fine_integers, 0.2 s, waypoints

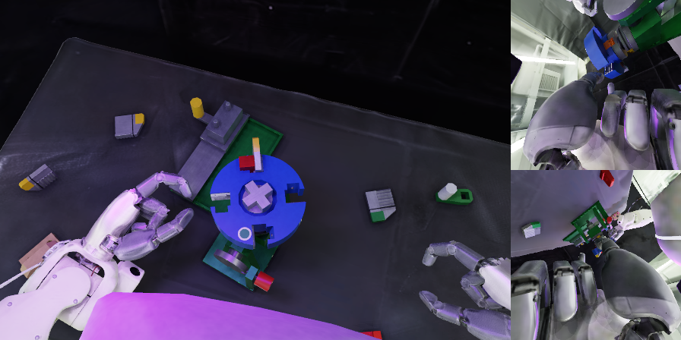R 342 -212 173, 5 76 -64, -100 1 -6, 36, tips -47 -71 200, -43 -113 200, -21 -75 99, -2 -79 92, 15 -87 82. L 366 149 189, 34 -94 5, 94 34 -4, 19, tips -43 83 195, -42 109 196, -20 75 102, 0 77 96, 19 83 84. Camera 187 3 796, 38 9 -92, 24 -97 0
34153,-21240,17343,-17032,16672,7264,3594,-4661,-7059,20033,-4256,-11339,20018,-2098,-7528,9893,-217,-7884,9249,1477,-8698,8161,36562,14924,18898,9008,13359,-9956,1863,-4348,8311,19499,-4214,10920,19557,-1969,7470,10203,42,7655,9562,1873,8310,8443

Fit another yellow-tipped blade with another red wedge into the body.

32934,-21207,15186,-17886,16694,7073,3800,-4655,-7076,20029,-4245,-11314,20010,-2098,-7528,9893,-215,-7882,9250,1471,-8706,8155,36581,14937,18895,8957,13496,-9911,2083,-4324,8367,19475,-4184,10841,19521,-1975,7479,10193,32,7669,9546,1873,8310,8443
